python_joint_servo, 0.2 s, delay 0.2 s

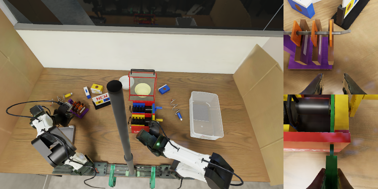R joints 59 62 33 -39 30 51, 189 -105 92, 58 2 -81, 1 -100 -1, 12. L joints 47 88 56 -43 44 70, 287 393 123, 63 -33 -71, -46 -89 0, 24. Camera -112 -36 1008, 54 0 -84, 3 -100 2
right.servo_j([1.028, 1.078, 0.577, -0.675, 0.518, 0.896])
right.gripper.move(0.012)
left.servo_j([0.818, 1.531, 0.982, -0.758, 0.765, 1.224])
left.gripper.move(0.024)

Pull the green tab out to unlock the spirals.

right.servo_j([1.027, 1.073, 0.576, -0.695, 0.507, 0.881])
right.gripper.move(0.000)
